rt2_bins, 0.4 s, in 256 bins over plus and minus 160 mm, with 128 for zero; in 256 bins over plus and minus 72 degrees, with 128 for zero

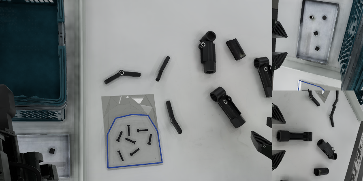R 415 -321 77, 64 43 -64, 55 -83 0, 53. L 323 201 113, 0 -24 -97, 19 -95 23, 28. Camera 295 193 846, 26 -25 -93, -6 -97 24

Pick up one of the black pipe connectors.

0 144 141 101 128 129 127 131 181 60 129 132 95 107 193
